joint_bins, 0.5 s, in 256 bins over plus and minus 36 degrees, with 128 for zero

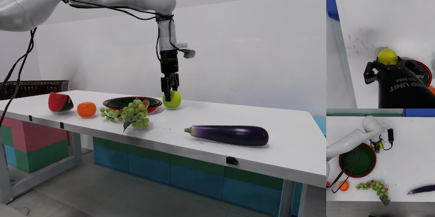R joints 39 80 132 -51 -41 -79 -36, 668 78 43, 9 -1 -100, -86 -50 -7, 79. Camera 99 -639 203, 57 79 -22, 81 -59 0

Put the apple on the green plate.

129 127 128 127 128 129 128 117
